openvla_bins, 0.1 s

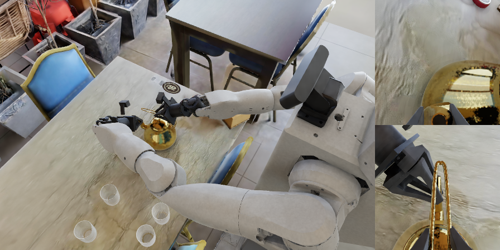R -133 -49 1285, -82 11 57, 25 -81 53, 16. L -226 -16 1371, 55 -12 82, 83 4 -55, 21. Camera 1236, -1 -56 -83

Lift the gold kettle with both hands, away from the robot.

128 128 129 128 128 128 0 128 128 129 128 128 128 23
